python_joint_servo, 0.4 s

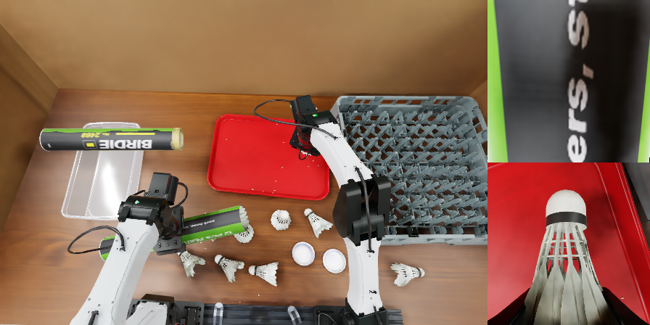R joints 15 139 121 -60 17 36, 514 -162 62, 25 -23 -94, -42 -90 11, 41. L joints -2 75 54 -69 3 -104, 200 228 123, -1 -5 -100, 98 18 -2, 67. Camera 75 54 891, 41 0 -91, 3 -100 1
right.servo_j([0.257, 2.428, 2.108, -1.041, 0.302, 0.635])
right.gripper.move(0.041)
left.servo_j([-0.040, 1.304, 0.935, -1.204, 0.049, -1.811])
left.gripper.move(0.067)

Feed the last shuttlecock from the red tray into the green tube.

right.servo_j([0.273, 2.359, 2.149, -1.065, 0.267, 0.560])
right.gripper.move(0.037)
left.gripper.move(0.026)
